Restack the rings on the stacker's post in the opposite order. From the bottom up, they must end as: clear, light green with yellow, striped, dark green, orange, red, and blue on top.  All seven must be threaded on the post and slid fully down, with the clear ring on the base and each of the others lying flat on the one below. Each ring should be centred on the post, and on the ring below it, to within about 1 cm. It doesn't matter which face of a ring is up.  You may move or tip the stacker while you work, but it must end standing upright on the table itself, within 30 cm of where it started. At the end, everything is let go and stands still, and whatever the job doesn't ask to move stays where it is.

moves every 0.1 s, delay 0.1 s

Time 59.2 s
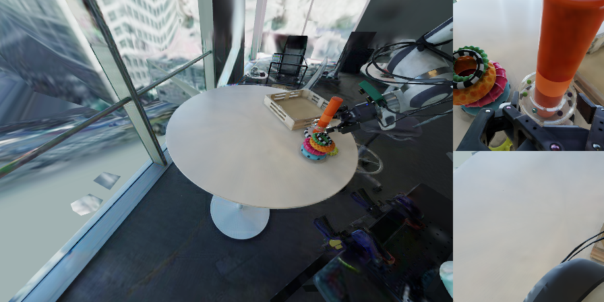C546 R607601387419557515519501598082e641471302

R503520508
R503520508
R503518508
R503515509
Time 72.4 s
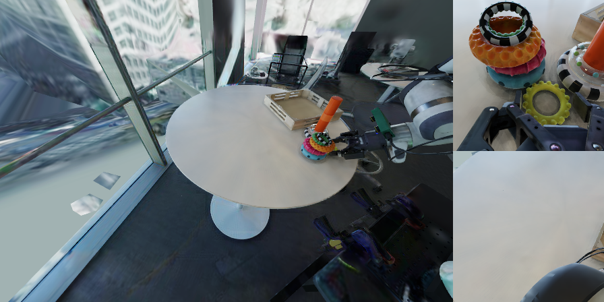C546 R611614367424558531538500593075e641468299

hold
hold
hold
hold
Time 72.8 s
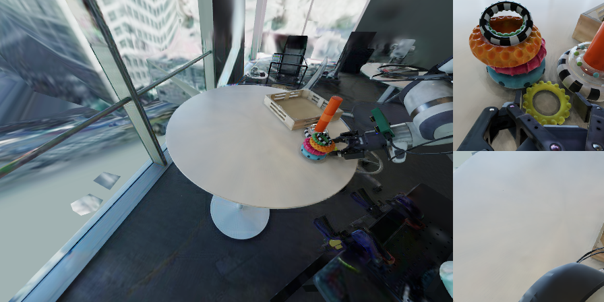C546 R611614367424558531538500593075e641468299

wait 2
R499498499500500500475
R499498499500500500475
R499498499500500500479
R500499499500500500485
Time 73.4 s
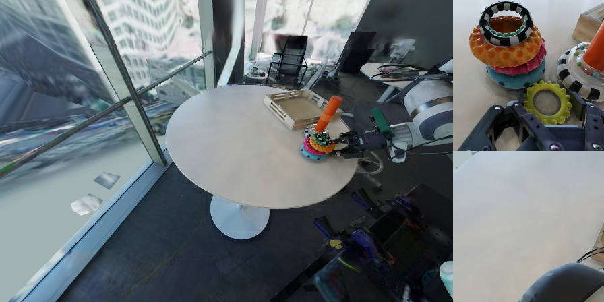C546 R611614367424558531538500593066e641468299

R500499499500500500485
R500499499500500500485
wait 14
R505495498
R510492496
R515485494
R517479493
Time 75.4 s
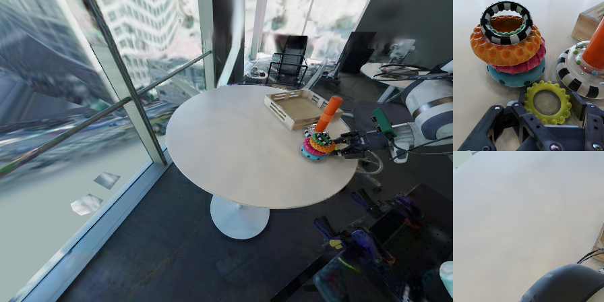C546 R612613366425558531538500592066e642468298

R516473492500498501490
R514468493500497501490
R513460493500495501490
R514453493500495502490
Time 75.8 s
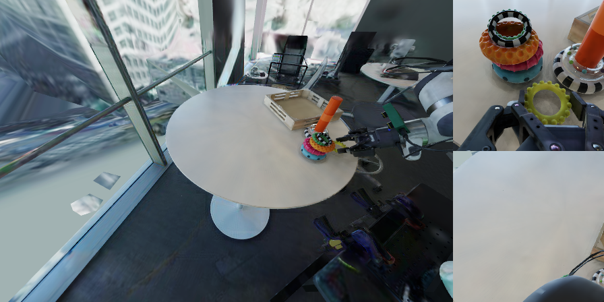C546 R616608365425559530537500593066e644464293

R510443496500495502490
R506434499500495502490
R497427504500495502490
R490422507501495502490
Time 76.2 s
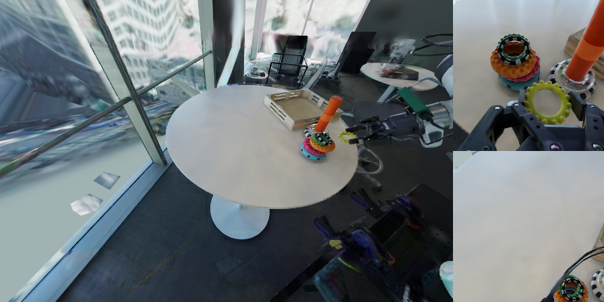C546 R619593365423559526532500595066e647458281

R484422512501495501490
R479423515500495501490
R475435524500494500490
R473446533499494500490
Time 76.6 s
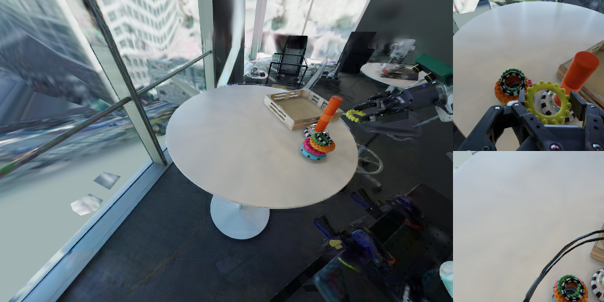C546 R615571369422558524529499596066e650453266

R477469537499493500490
R482488537498494500490
R487502534497494500490
R491509530497494499490
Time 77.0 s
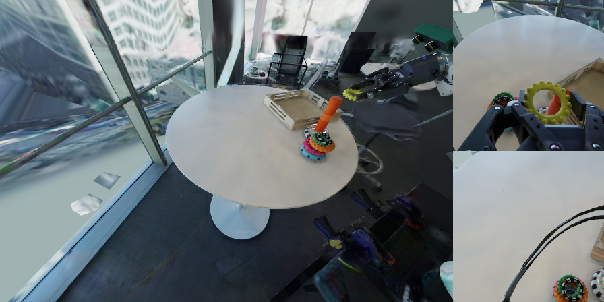C546 R608558377421557523526498596066e649453264

R493513527497494499490
R494512524497495499490
R494511521498495500490
R495510518498495500490
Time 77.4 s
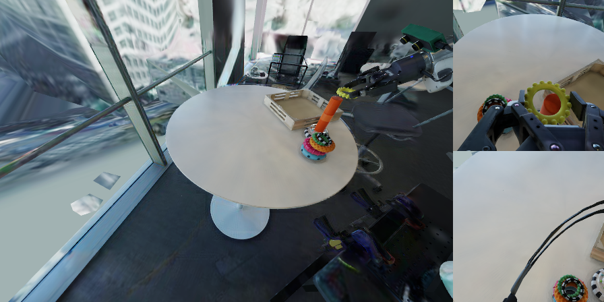C546 R607560383421557521524499597066e647454271

R495509517498495500490
R495509517498496500490
R495509516498496500490
R495508514498496500490
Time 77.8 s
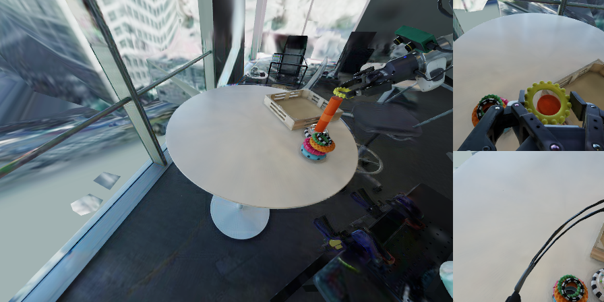C546 R606561386421558519523499597066e646455275

R495507511498496500490
R496506509499496501490
R496505508499496501490
R497504507499497501490
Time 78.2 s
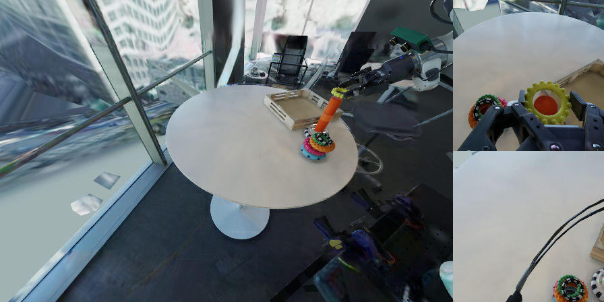C546 R606562388421558519522499597066e646456277

R497504507499497501490
R497504506499497501490
R497504506499497501490
R497504506499497501490
R497504506499497501490
R497504506499497501490
R498504506
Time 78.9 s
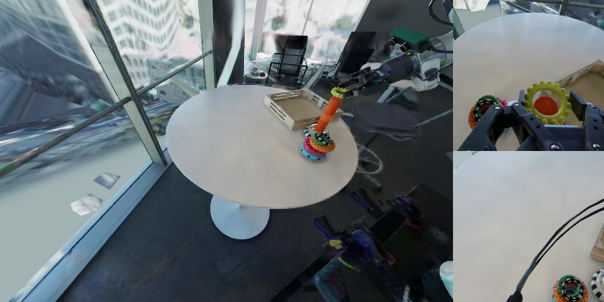C546 R605562388420558518522499598066e646456278

R500504505
R502503503
R503501501
R502499499
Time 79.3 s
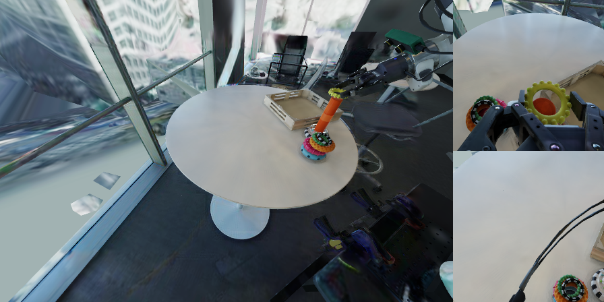C546 R605563390420557516520501598066e645457281

R501498498
R500498498
R500498498
R500499498
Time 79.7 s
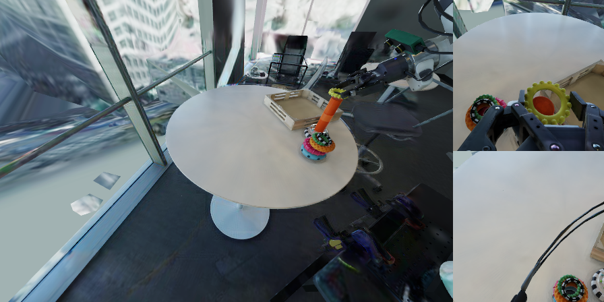C546 R605563390420557516520501598066e645458281

R500499498
R500499498
R500499498
R500499498
R501499496
R502499494
R501499494
R501499494
R501499494
R501499494
R501499494
R501499495
R501498496
R501498497
R501499498
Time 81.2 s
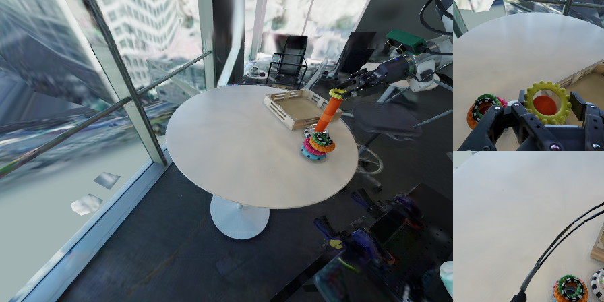C546 R605563389420557516519500598066e645457280

R500499499
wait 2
R500504499
R500509499
R500514499
R500518501
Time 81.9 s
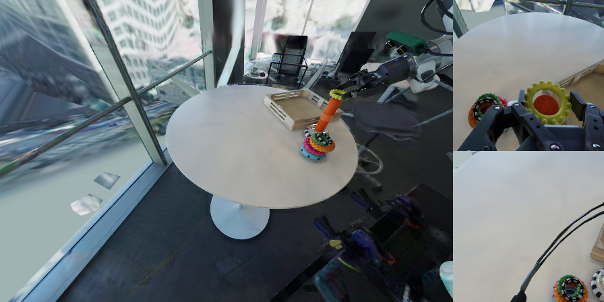C546 R605564388420557515519500598066e645457280

R500522504
R500526507
R499537510
R499552509
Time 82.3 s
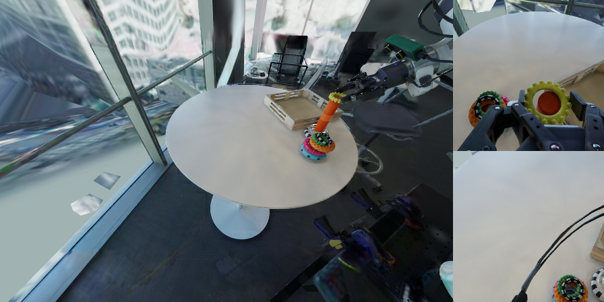C546 R605566387419557515518499598066e645458282

R500553508
R500562507498501498490
R500559510
R500544514500502498490
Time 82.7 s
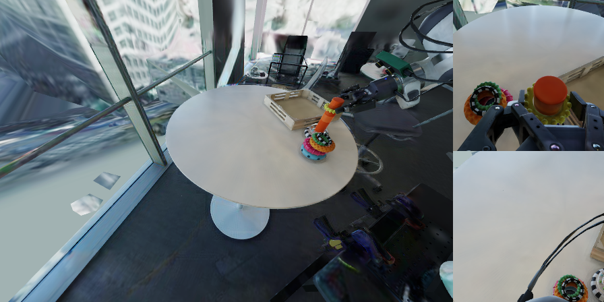C546 R605578386419556514517501598066e644461288

R501541516501503498490
R500538517501503498490
R500537516501503498490
R501533515501502498490
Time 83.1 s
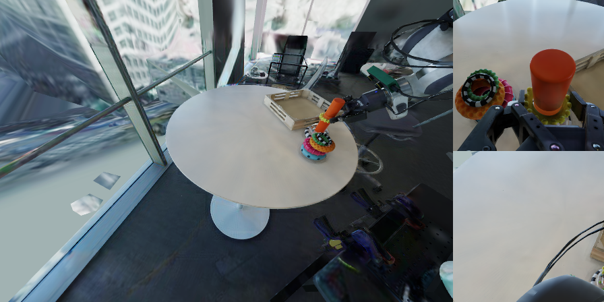C546 R605588385419557514517501598066e642465294

R501530515501502498490
R502527514501503498490
R501524514501503499490
R501523513501503498490
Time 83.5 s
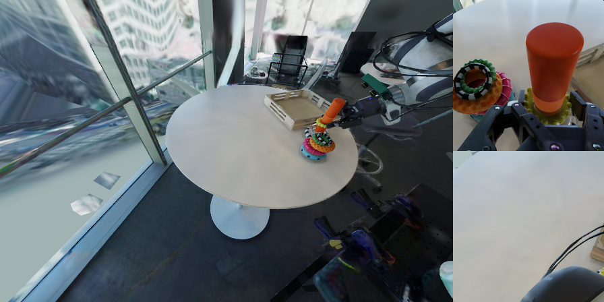C546 R605594386419557513517502598066e642468298

R501522512501503498490
R502521512501502498490
R502521511501502498490
R502520512501502498490
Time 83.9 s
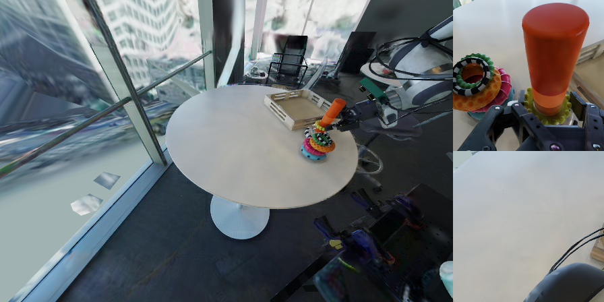C546 R605598386419557513517502598066e641469300

R501517512501503498490
R501514512501503498490
R501512512501503498490
R501511512501503498490
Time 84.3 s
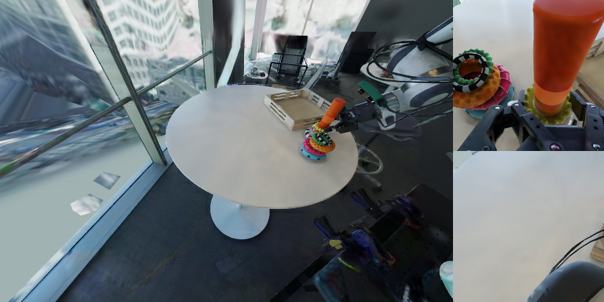C546 R605599386419557513517502598066e641470302

R501511512501503498490
R501511512501502498490
R501511512501502498490
R501511512501502498490
R501511511501502498490
R502511511501502498490
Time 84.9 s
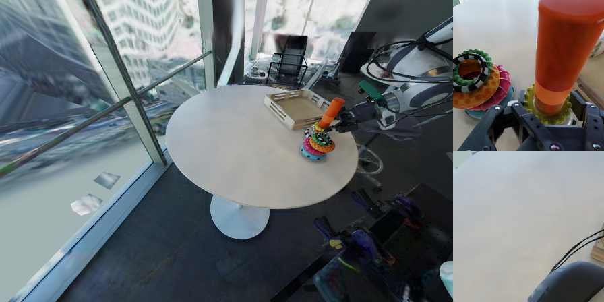C546 R605600386419557514517501598066e641470302

R501511510
R501509509
R501508508
R501507508
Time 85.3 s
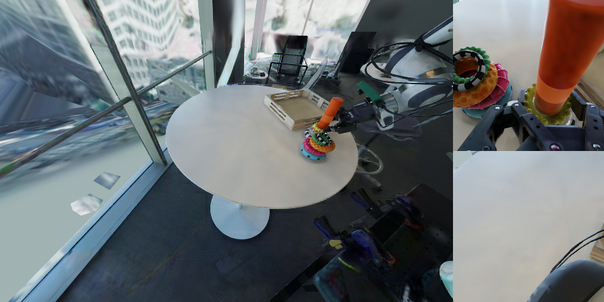C546 R605601386419557514517501598066e641471302

R501507508
R502507508
R502507508
R501506507
R501505506
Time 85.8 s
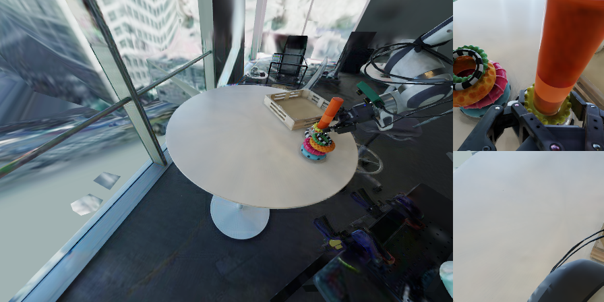C546 R605601387419557514518501598066e641471303

R501504506
R501503505
R501502504
R500501503
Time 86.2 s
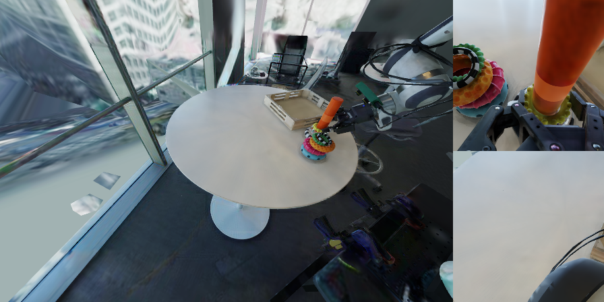C546 R605602388420558515519500598066e641472303

hold
hold
hold
hold
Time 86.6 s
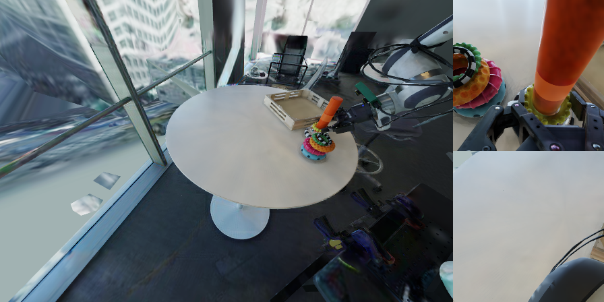C546 R605602389420558516519500598066e641472304

hold
R500500499500500500514
R500500499500500500509
R500500499500500500509
hold
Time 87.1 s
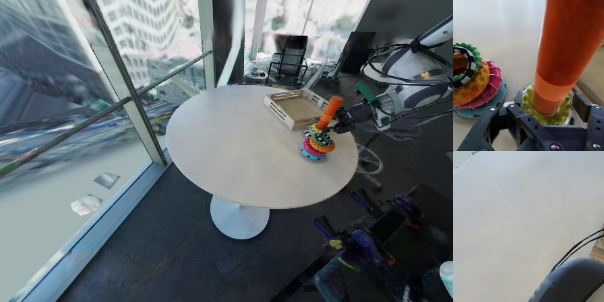C546 R605602389420558516519500598074e641472304

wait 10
R507496497
R514492496
R520487494
R524483492
R527476487500500502500
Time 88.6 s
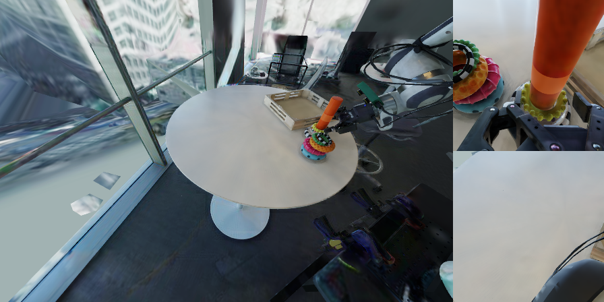C546 R608602389420558517520500598075e642472304

R528471482500501505500
R520467468501503509500
R513465456502504511500
R505468454503504511500
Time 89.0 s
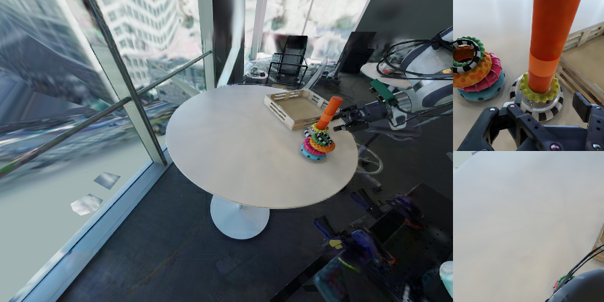C546 R616598387420556520523499597075e645469300

R494469451503505512500
R486470450504506513500
R483472451504506512500
R481474452504506512500
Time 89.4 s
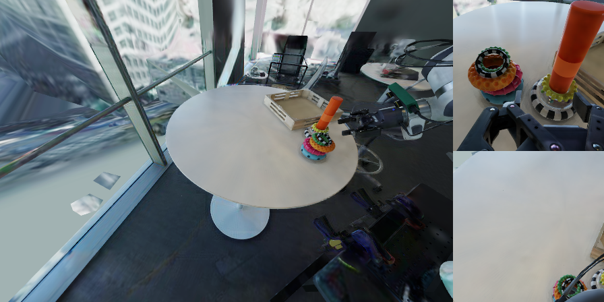C546 R616594375416548525529499596075e648464293

R481475455504506512500
R481476460504506511500
R483478466504505510500
R486480476503503508500
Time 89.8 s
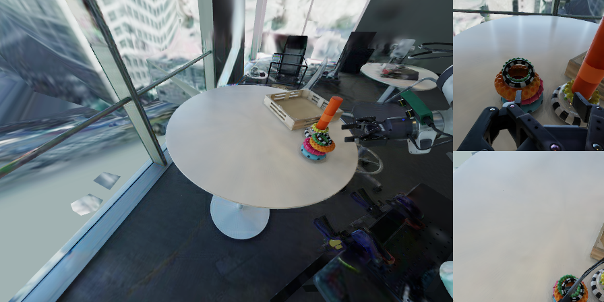C546 R611591363414540532534499594075e648460287

R486482482503503508500
R485484487503503508500
R485486488503503508500
R486487489502503507500
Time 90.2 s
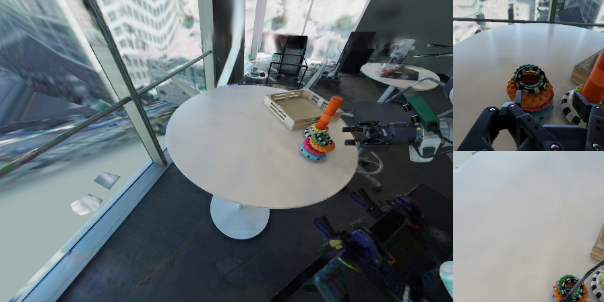C546 R608590359413535535537499593075e648459284

R487487490502502507500
R488487492502502507500
R488487492502502506500
R489488493502502506500
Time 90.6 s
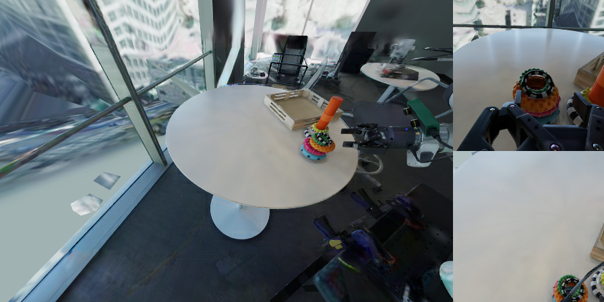C546 R605590356413532538540499592075e648459284

R491489494502501505500
R493489495502501504500
R494489497501501504500
R494489498501500504500
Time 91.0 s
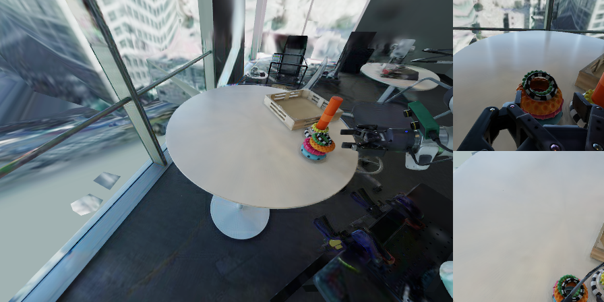C546 R604590355413530539541499591075e648459284

R494488498501500504500
R495489498501500503500
R495489498501500503500
R495489498501500503500
R495489498501500503500
R495489498501500503500
R495489498501500503500
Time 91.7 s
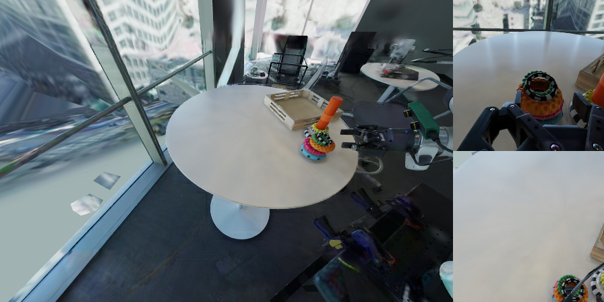C546 R604589355413530539541499591075e648459284

R496490498501500503500
R497492498
R498495498
R499497499
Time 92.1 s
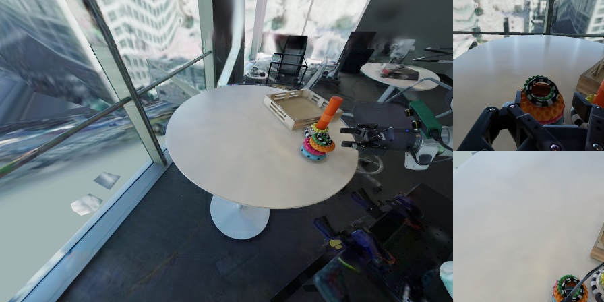C546 R603587355412527539541499591075e648459283

R500498499
R500498500
R500498500
R500498500
R500498500
R500498500
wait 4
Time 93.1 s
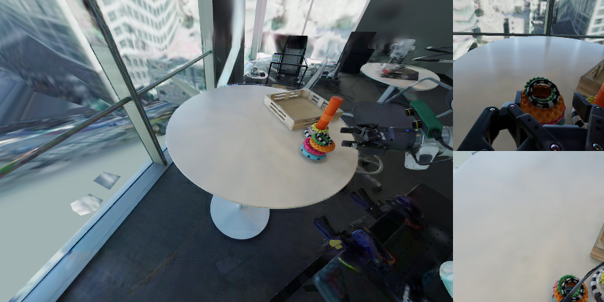C546 R602587355412527539541499591075e648458283

hold
hold
hold
hold
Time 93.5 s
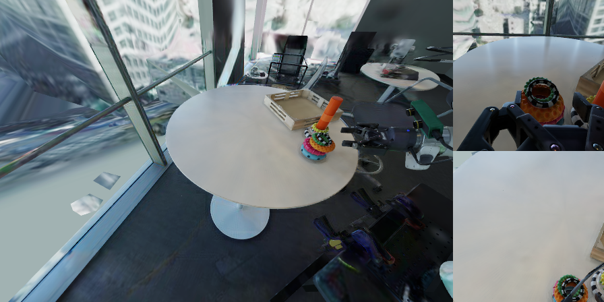C546 R603587355412527540541499591075e648458283

R492504503
R485507507
R485508506
R483512507
R484515508
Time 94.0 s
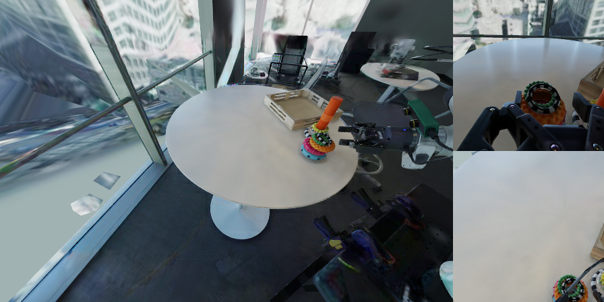C546 R600586356412526541542500591075e647458283

R486517509
R487517510
R488517510
R489517510
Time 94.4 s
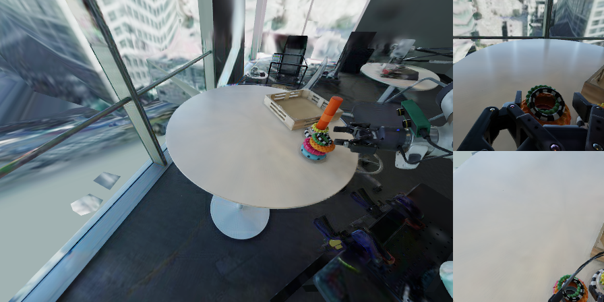C546 R596587357412525541542501591075e645459284

R489517509
R489517509
R490517508500499497500
R492516507500499497500
